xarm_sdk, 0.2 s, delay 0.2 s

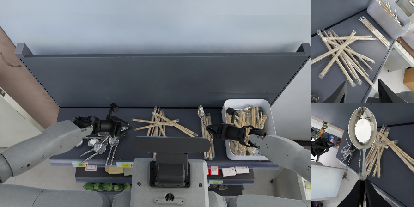R 397 -187 247, 39 80 -46, 31 -58 -75, 8. L 423 181 201, 23 -82 -53, -70 -52 49, 44. Camera -48 19 1330, 46 3 -89, 2 -100 -2
right.set_servo_cartesian([397.3, -187.4, 247.1, -121.2, -28.2, -9.8])
right.set_gripper_position(76)
left.set_servo_cartesian([423.1, 181.1, 201.1, 136.7, -43.8, -20.6])
left.set_gripper_position(413)

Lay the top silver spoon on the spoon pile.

right.set_servo_cartesian([400.1, -136.2, 248.0, -108.7, -29.7, -14.9])
right.set_gripper_position(0)
left.set_servo_cartesian([416.9, 166.6, 210.2, 122.6, -45.2, -8.3])
left.set_gripper_position(426)
